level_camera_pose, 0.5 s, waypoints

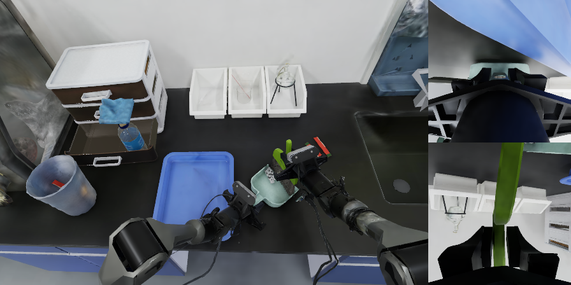R 174 705 449, -31 37 88, -94 4 -34, 16. L 64 813 342, 60 56 57, -69 0 73, 26. Camera 852, -7 81 59, 100 9 0
R544676362469537588406504466016 L516703335560556557431500573026

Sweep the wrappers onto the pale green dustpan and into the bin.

R547668367465532588408506461010 L516703335560556557431500573000
